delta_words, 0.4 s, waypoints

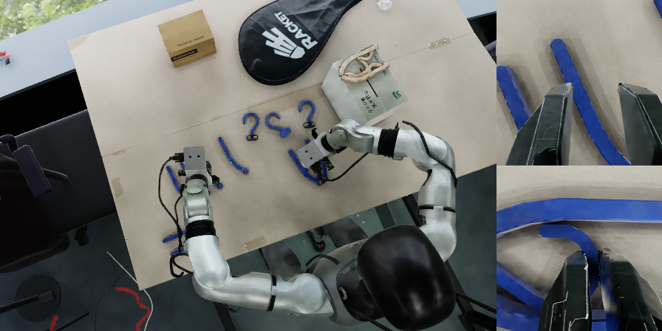R 169 928 185, -37 90 -24, -54 1 84, 7. L -125 891 168, -5 79 61, 100 1 7, 24. Camera 942, 0 98 18, 100 0 0

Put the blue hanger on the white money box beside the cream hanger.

R right 3 up 40 away 2 cw 3 close 7 L left 48 down 2 away 5 ccw 20 open 1
